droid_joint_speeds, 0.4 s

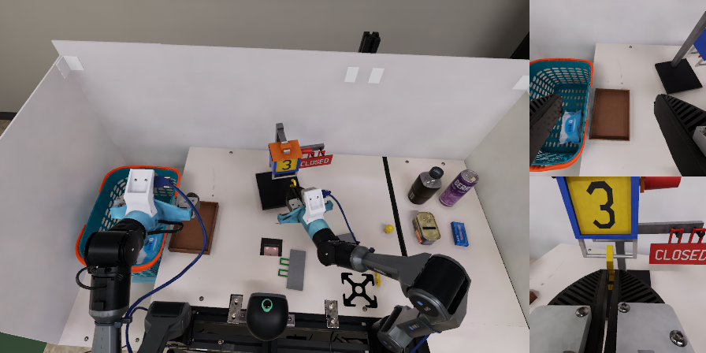R joints 48 90 -36 40 -40 -20, 355 -25 165, 88 39 -26, 39 -92 -9, 5. L joints 0 43 -68 -2 69 1, 217 288 328, 78 -1 -63, 0 -100 3, 97. Camera -142 44 952, 57 2 -82, 6 -100 1

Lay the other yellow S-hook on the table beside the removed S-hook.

[-0.41, -0.46, 0.23, -0.55, 0.57, 0.40, 1.00, 0.00, 0.00, 0.00, 0.00, 0.00, 0.00, 0.00]
